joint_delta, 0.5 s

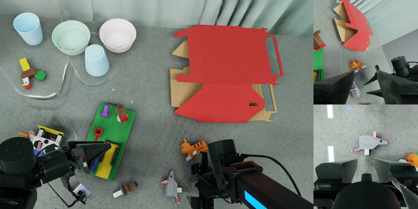R joints 9 104 46 -24 -19 104, 272 -152 48, 2 33 -94, 100 -7 0, 35. L joints -7 97 33 39 52 143, 353 71 196, 44 -85 -28, -35 -45 82, 40. Camera 168 6 853, 40 -9 -91, -2 -100 8

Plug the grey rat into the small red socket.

R500500501499500500499 L505575470631526549501
